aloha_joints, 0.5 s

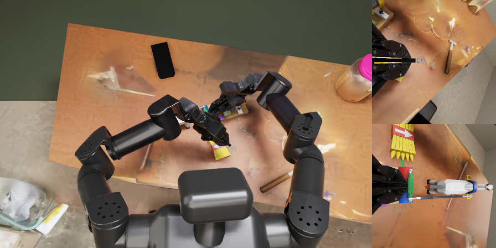R joints -66 -22 88 -38 -28 -18 71, 499 -75 66, -21 61 -77, 95 31 0, 8. L joints -51 28 -67 -104 -1 19 -70, 337 -107 160, -24 -58 -77, -76 61 -22, 10. Camera 13 58 1315, 32 -1 -95, -1 -100 1
[-0.887, 0.482, -1.171, -1.820, -0.025, 0.326, -1.214, 0.10, -1.158, -0.392, 1.533, -0.661, -0.482, -0.323, 1.233, 0.07]

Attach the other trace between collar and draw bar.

[-1.002, 0.486, -1.274, -1.888, -0.188, 0.383, -1.307, 0.00, -1.160, -0.391, 1.536, -0.659, -0.483, -0.323, 1.233, 0.00]
